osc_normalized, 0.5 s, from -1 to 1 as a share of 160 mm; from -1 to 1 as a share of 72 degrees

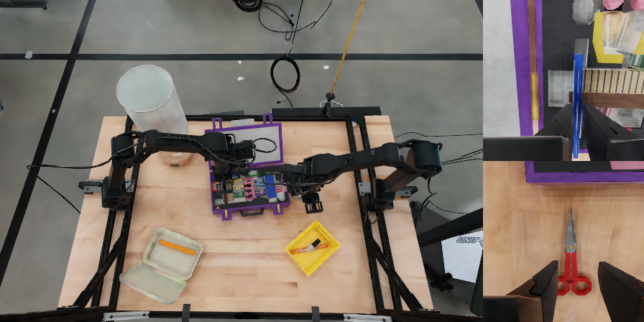R 30 -216 44, 0 0 -100, 99 12 0, 27. L 87 83 64, 0 -1 -100, -99 -15 0, 5. Camera -299 4 1055, 41 1 -91, 1 -100 -1

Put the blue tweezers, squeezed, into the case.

[-0.010, -0.034, -0.030, 0.000, 0.000, 0.000, 0.30, 0.000, -0.041, 0.005, 0.002, 0.000, -0.021, 1.00]
